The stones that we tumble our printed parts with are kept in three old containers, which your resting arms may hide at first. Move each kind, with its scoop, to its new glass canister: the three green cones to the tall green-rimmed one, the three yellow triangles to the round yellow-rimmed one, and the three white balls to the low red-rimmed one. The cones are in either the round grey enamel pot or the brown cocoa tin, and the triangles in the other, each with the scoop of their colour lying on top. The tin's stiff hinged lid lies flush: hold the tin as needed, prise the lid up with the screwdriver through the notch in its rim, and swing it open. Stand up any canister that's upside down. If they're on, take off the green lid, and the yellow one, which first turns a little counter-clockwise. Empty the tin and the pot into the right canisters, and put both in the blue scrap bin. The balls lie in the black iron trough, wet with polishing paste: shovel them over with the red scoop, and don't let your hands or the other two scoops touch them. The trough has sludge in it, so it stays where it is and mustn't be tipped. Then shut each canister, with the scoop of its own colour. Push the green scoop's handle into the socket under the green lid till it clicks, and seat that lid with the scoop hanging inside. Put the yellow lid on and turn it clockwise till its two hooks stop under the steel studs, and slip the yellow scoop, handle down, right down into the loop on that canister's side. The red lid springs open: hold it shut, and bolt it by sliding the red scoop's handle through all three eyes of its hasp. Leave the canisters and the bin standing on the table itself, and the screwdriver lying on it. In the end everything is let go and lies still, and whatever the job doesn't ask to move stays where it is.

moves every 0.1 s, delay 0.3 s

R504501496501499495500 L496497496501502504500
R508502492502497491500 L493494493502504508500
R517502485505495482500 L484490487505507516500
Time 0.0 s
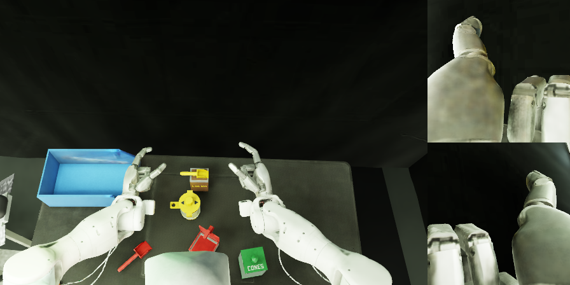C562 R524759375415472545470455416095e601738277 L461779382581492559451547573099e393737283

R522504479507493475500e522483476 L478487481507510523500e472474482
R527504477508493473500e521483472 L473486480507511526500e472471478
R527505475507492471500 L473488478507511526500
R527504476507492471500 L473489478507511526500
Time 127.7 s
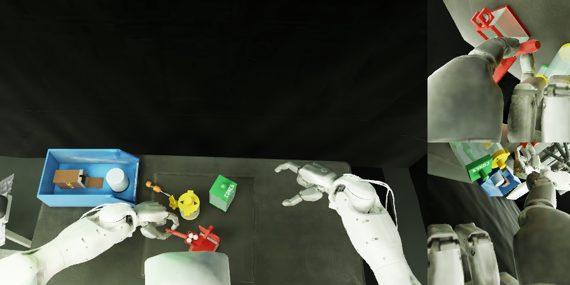C562 R564764354436576493510499400093e617723257 L472809330550580468546506588009e386732278

L499496501505500511494
L500495500504500510494
L502495499504500509494
L503495499504500509494
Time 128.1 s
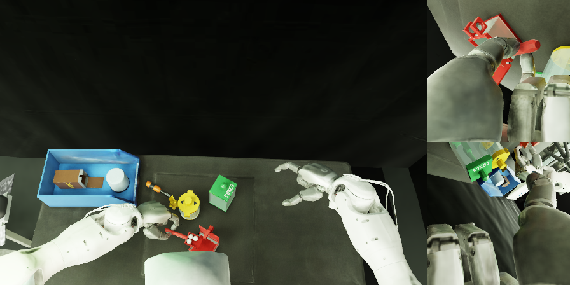C562 R564764354436576493510499400093e617723257 L472809330537589473545508589009e386729278

L503495499504500509494
L504494499504500509494
L505494498504500509494
L506495498504501509494
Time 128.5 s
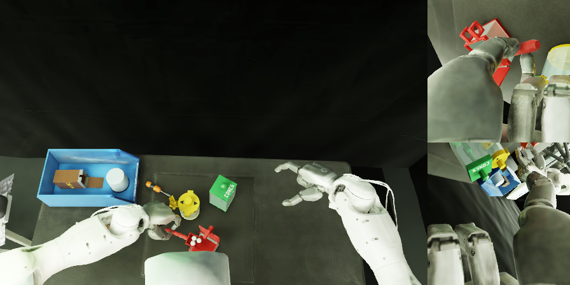C562 R564764354436576493510499400093e617723257 L473807330523595479544510589009e386727279

L507495497504501509494
L506495497504500507494
L505496498503500506494
L503498499501500504494
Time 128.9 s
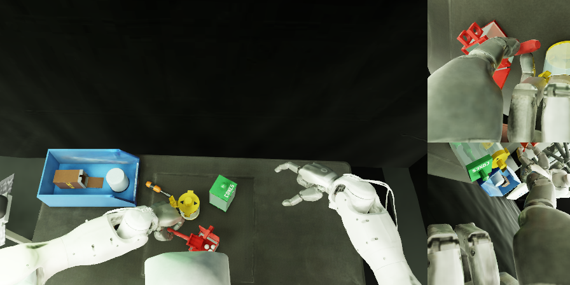C562 R564764354436576493510499400093e617723257 L475805329509598484543511590009e388725282

hold
hold
hold
hold
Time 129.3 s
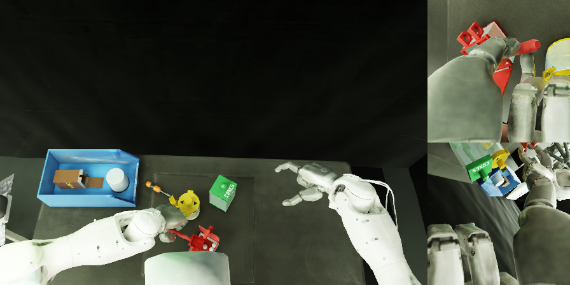C562 R564764354436576493510499400093e617723257 L477803328502599487542511590009e390725284

hold
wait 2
R490500500501500499463 L497501502498500495494
R481500500501500499463 L495503503496500490494
R464500501502500498488 L491506504494500485494
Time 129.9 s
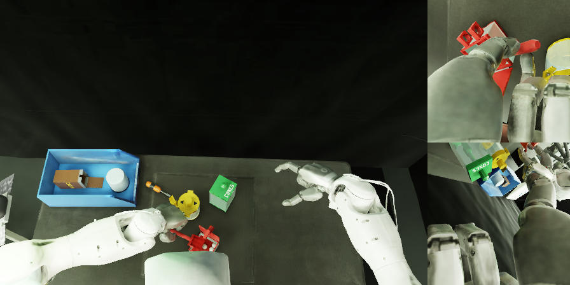C562 R564764354436576493510499400093e616723257 L477803328502599487542511590009e389725284

R449500501502500496500 L489507504492500481494
R443500501502500496500 L490501503494499485494
R441500501503500496500 L493494503495499488494
R440500501503500496500 L492475504497500494494
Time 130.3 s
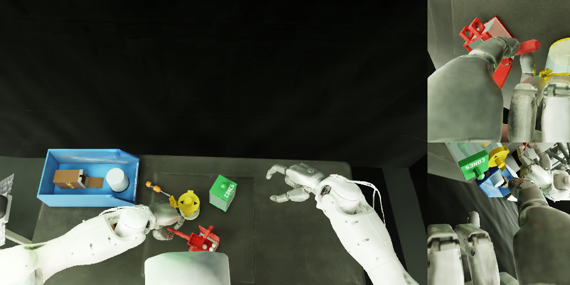C562 R551764353438579495510501400056e616723259 L474805330520596480544509589009e387725280

R440501501503500496500 L490459504
R445501501502500496500 L479453512501498499494
R450500501502499497500 L468454518501496499494
R465499500 L469457529502490498494
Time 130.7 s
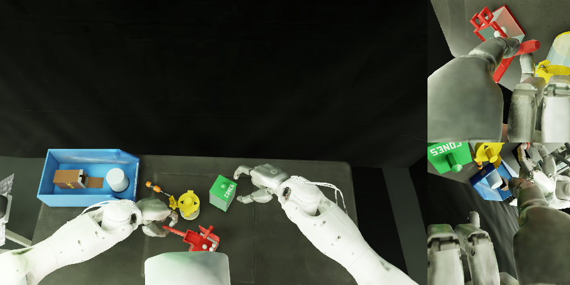C562 R526765353444583499509505401056e611725268 L471798331533591475545508589009e383724276

R479500500501500499500 L475459537502484496494
R491500500 L494463535502480495494
R498500500 L512466532503479495494
L527478521502483496494
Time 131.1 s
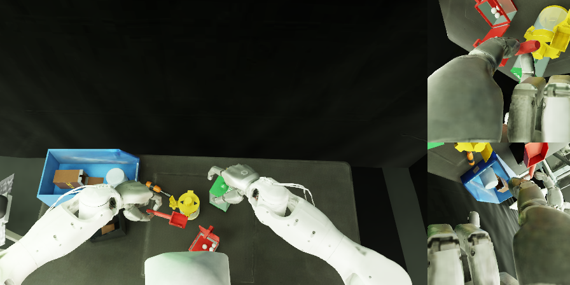C562 R508765353447585501510507401056e605727277 L459778340539590481534505594009e378716270

L536488511502486497494
L538508501501491498494
L536525494500496499494
L525523493
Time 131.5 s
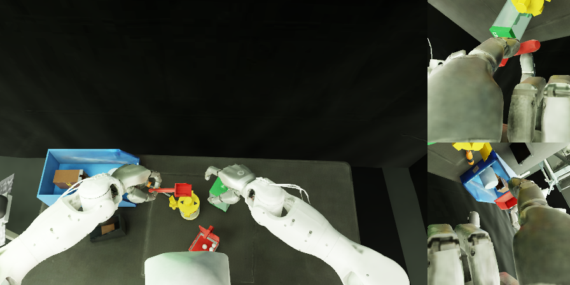C562 R506765353447585501510507401056e604728279 L465766352548588497506500600009e379716272

L515515494
L506507498
L501502499
hold
